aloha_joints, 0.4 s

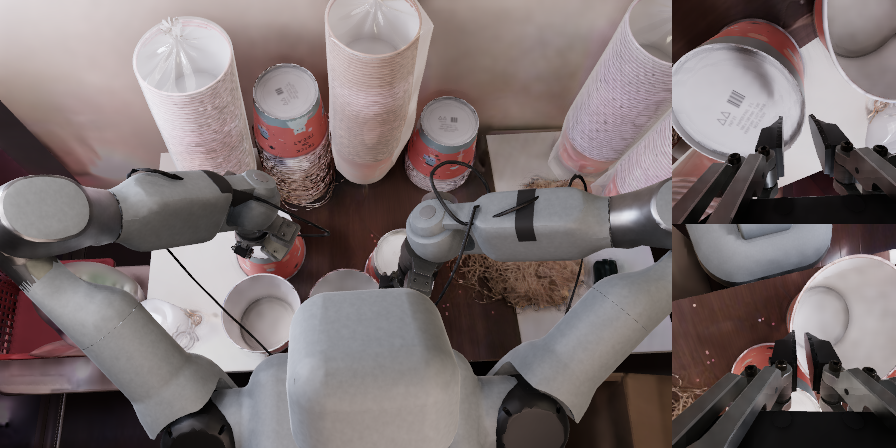R joints -119 -47 79 132 19 5 -54, 224 -71 185, -15 22 -96, 24 95 18, 12. L joints 112 57 -63 -119 -34 31 48, 375 207 156, 10 18 -98, -87 49 0, 22. Camera -45 26 1333, 37 0 -93, -4 -100 -1
[1.953, 1.003, -1.104, -2.082, -0.590, 0.535, 0.830, 0.22, -2.075, -0.816, 1.385, 2.299, 0.325, 0.084, -0.934, 0.12]

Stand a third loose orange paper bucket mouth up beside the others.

[1.963, 1.064, -1.051, -2.078, -0.643, 0.525, 0.741, 0.00, -2.075, -0.816, 1.385, 2.299, 0.325, 0.084, -0.934, 0.12]
